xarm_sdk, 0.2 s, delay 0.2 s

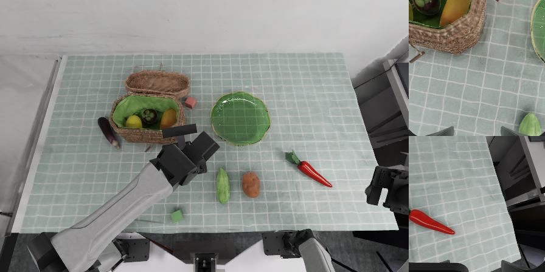R 145 -495 208, 45 -35 -82, -27 -93 25, 74. L 255 53 131, 39 8 -92, 14 -99 -3, 66. Camera 149 0 755, 33 -1 -94, -4 -100 0
right.set_servo_cartesian([145.1, -495.0, 208.4, 163.3, -30.5, -7.3])
right.set_gripper_position(846)
left.set_servo_cartesian([255.4, 52.5, 131.2, -178.3, -23.2, 7.5])
left.set_gripper_position(759)

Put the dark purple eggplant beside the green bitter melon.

right.set_servo_cartesian([145.4, -495.0, 208.2, 163.3, -30.5, -7.2])
left.set_servo_cartesian([281.2, 107.0, 156.9, -180.0, -20.1, 11.4])
left.set_gripper_position(771)
